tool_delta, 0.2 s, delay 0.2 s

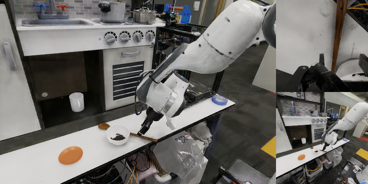R 48 565 639, -40 91 13, -32 0 -95, 64. Camera 620, 3 48 88, 100 -5 0

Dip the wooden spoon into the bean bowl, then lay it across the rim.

R501496542500500500473
